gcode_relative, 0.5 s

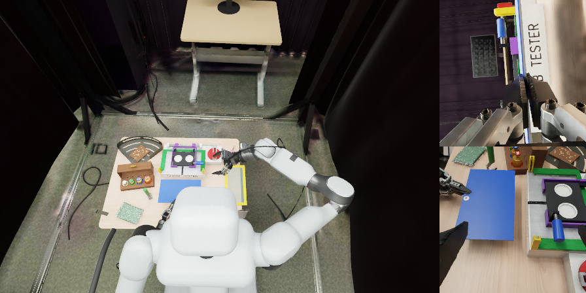R 438 4 249, -1 81 -59, 100 3 3, 99. L 299 208 63, 93 -36 -1, -1 0 -100, 3. Camera -104 -27 1366, 51 0 -86, 3 -100 2

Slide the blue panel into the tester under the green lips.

T1 G91 G1 X0.0 Y2.5 Z4.3 A1.3 B1.2 C-2.1 S99.7
T2 G91 G1 X15.6 Y0.5 Z-1.8 A0.0 B0.0 C0.0 S0.0
